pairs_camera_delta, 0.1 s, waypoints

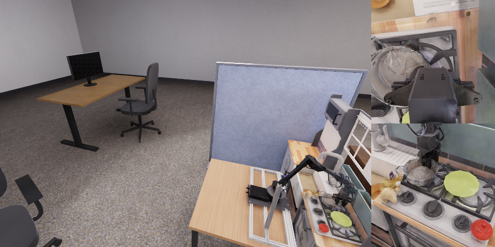R 950 489 1141, 2 89 46, 90 19 -40, 29. Camera 997, 0 -89 -46

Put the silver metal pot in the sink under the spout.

position x=+0 y=+1 z=+0 rotation rx=+0.1 ry=-0.2 rz=+0.4 grip=-29
